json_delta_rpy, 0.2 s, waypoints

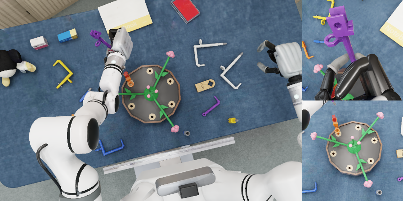R 357 -379 251, 35 59 -73, 92 -6 40, 35, tips -22 98 121, -38 128 139, -30 83 79, -44 83 63, -60 81 54. L 534 122 193, 11 41 -91, 69 -68 -23, 11, tips 15 100 115, 42 112 137, 32 81 77, 43 81 61, 56 86 48. Camera 225 42 1008, 10 -2 -99, -24 -97 0

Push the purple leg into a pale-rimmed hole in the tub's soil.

{"right": {"position": {"x": 16.8, "y": 29.7, "z": 14.5}, "rotation": {"roll": 2.1, "pitch": 2.0, "yaw": 3.2}, "grip": 0.34}, "left": {"position": {"x": -10.3, "y": -16.1, "z": 8.2}, "rotation": {"roll": 2.6, "pitch": -2.5, "yaw": -5.1}, "grip": 0.00, "thumb": {"thumb_x": 0.0, "thumb_y": -0.1, "thumb_z": 0.1}}}
